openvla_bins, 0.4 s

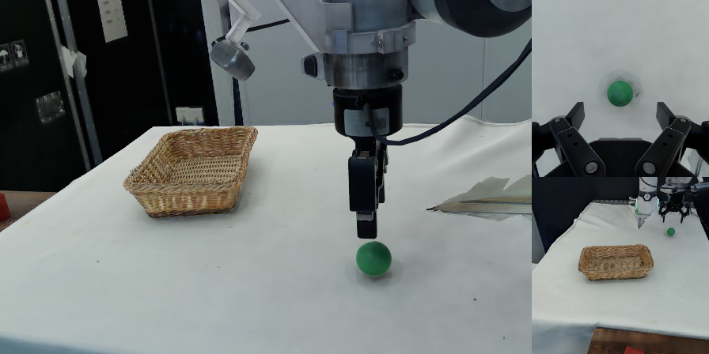R 128 52 670, 11 92 38, 28 -39 88, 89. Camera 388, -10 -92 -37

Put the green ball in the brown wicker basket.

130 144 135 128 128 128 255
